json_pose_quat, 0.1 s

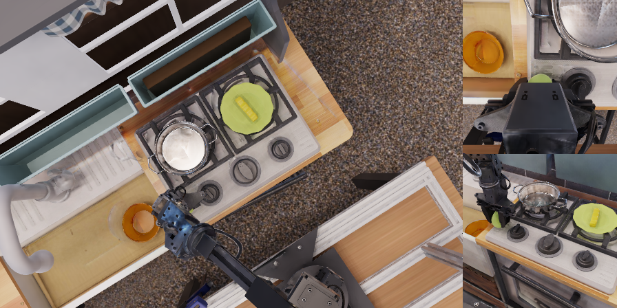R 248 120 23, 0 -2 -100, 4 -100 2, 31. Camera 255 13 874, 4 -2 -100, -51 -86 0
{"arm": {"position": [0.248, 0.120, 0.023], "rotation": [0.008, 1.000, 0.018, -0.001], "gripper": 0.031}}

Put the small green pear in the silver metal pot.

{"arm": {"position": [0.248, 0.121, 0.026], "rotation": [0.007, 1.000, 0.019, 0.002], "gripper": 0.022}}
